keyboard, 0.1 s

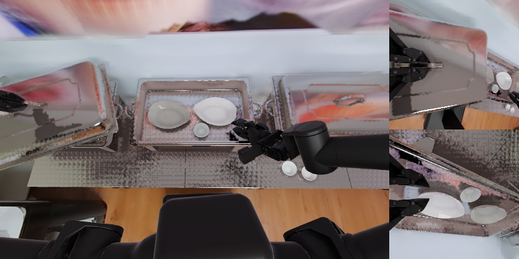R 154 702 268, -45 69 56, -26 -70 66, 27. L -567 483 261, 44 88 16, 33 0 -94, 10. Camera 903, -3 94 33, 100 3 0

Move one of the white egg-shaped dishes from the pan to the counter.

R> a4 f6 w2 x1 L> x10
